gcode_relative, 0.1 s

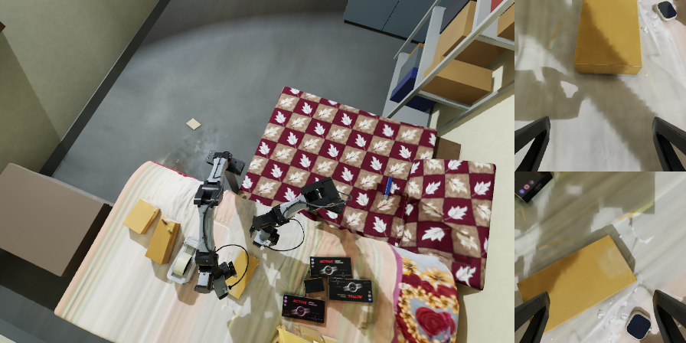R 533 -31 154, 30 50 -81, 80 -59 -7, 96. L 306 50 99, 66 -8 -75, -10 -99 2, 97. Camera 326 39 1331, -27 -11 -96, -37 93 0

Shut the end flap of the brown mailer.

T1 G91 G1 X0.0 Y0.0 Z0.0 A0.0 B0.0 C0.0 S96.6
T2 G91 G1 X0.0 Y0.0 Z0.0 A0.0 B0.0 C0.0 S97.9
